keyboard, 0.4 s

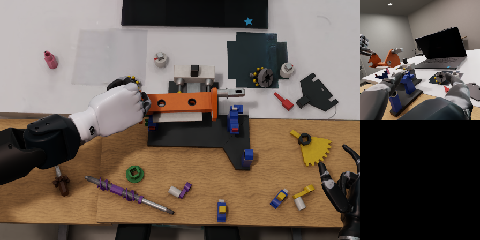R 306 972 275, -57 -18 80, 76 24 60, 65, tips 11 82 166, 13 162 178, -5 101 117, -19 108 113, -38 117 111. L -105 918 390, -4 70 71, 100 2 4, 47, tips 9 96 159, 11 165 162, 26 113 111, 34 109 111, 57 108 108. Camera 1117, 0 94 35, 100 0 0

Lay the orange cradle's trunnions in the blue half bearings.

L> d23 f5 s8 e2 x17
